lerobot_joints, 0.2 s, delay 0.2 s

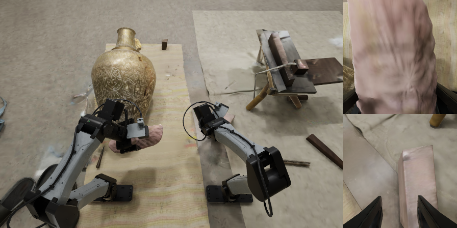R joints 26 79 47 -30 36 49, 317 -219 110, 59 -36 -73, -52 -85 0, 44. L joints -20 61 64 -72 22 58, 178 132 210, 16 -47 -87, -98 -16 -10, 78. Camera -139 -10 950, 51 1 -86, 1 -100 0
{"right_j1.pos": 26.2, "right_j2.pos": 79.4, "right_j3.pos": 46.6, "right_j4.pos": -30.4, "right_j5.pos": 35.6, "right_j6.pos": 48.6, "right_grip.pos": 45, "left_j1.pos": -20.5, "left_j2.pos": 61.1, "left_j3.pos": 63.6, "left_j4.pos": -72.4, "left_j5.pos": 22.5, "left_j6.pos": 57.9, "left_grip.pos": 80}

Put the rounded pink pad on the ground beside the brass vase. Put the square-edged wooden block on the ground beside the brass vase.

{"right_j1.pos": 20.4, "right_j2.pos": 80.9, "right_j3.pos": 51.2, "right_j4.pos": -35.5, "right_j5.pos": 28.9, "right_j6.pos": 45.1, "right_grip.pos": 60, "left_j1.pos": -9.4, "left_j2.pos": 59.9, "left_j3.pos": 65.8, "left_j4.pos": -77.1, "left_j5.pos": 24.1, "left_j6.pos": 63.7, "left_grip.pos": 60}
